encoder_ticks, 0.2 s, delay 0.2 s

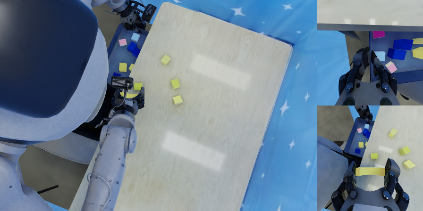R joints -18 -61 -26 -115 -43 -6 21, 131 102 99, -23 73 -64, 95 30 0, 84. L joints 144 -85 -115 -95 77 -33 -6, 29 388 -63, 53 -12 -84, 0 -99 14, 2. Camera 308 -59 1103, -6 15 -99, 92 39 0
1843,1356,1747,735,1560,1979,2286,84,3682,1081,741,962,2919,1676,1980,2

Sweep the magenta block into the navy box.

1839,1390,1742,711,1554,2004,2283,44,3682,1081,741,962,2919,1676,1980,0
